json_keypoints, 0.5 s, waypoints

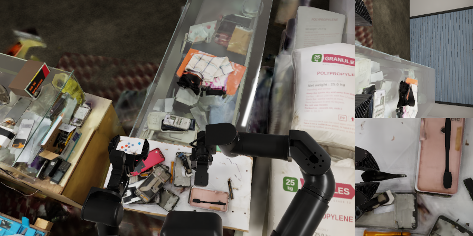R 367 -58 48, 0 0 -100, 9 100 0, 18. L 478 219 139, 96 -16 -25, -17 -98 -2, 105. Camera 11 25 1134, 48 1 -87, -1 -100 -2
{"right": {"points": [367.4, -58.0, 167.6, 365.7, -76.8, 47.6, 369.2, -39.1, 47.6]}, "left": {"points": [363.5, 237.9, 169.0, 467.3, 156.9, 137.7, 488.9, 280.2, 140.6]}}

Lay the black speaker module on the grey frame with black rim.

{"right": {"points": [355.0, 6.4, 165.8, 353.9, -3.1, 45.8, 356.0, 16.7, 45.9]}}
